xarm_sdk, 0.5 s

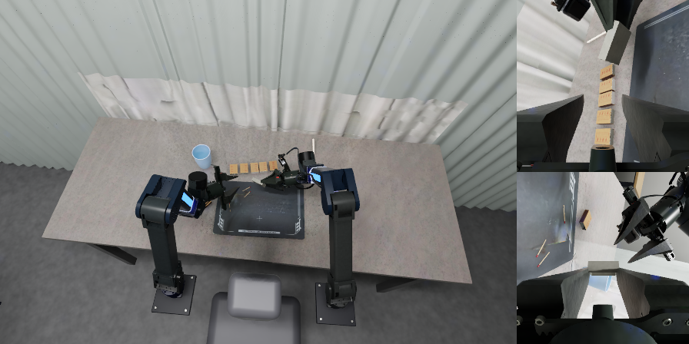R 399 -10 156, -6 94 -32, -14 31 94, 32. L 391 99 165, 59 -68 -43, -70 -17 -69, 42. Camera -100 -21 1161, 48 3 -88, 6 -100 0
right.set_servo_cartesian([398.9, -10.3, 156.2, 109.1, 6.3, -173.9])
right.set_gripper_position(320)
left.set_servo_cartesian([390.6, 98.8, 165.4, -121.6, -35.5, -119.5])
left.set_gripper_position(423)

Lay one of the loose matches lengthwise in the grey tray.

right.set_servo_cartesian([403.1, -24.1, 117.5, 117.2, 27.2, -162.6])
right.set_gripper_position(215)
left.set_servo_cartesian([408.4, 90.4, 120.8, -146.7, -33.1, -92.2])
left.set_gripper_position(434)
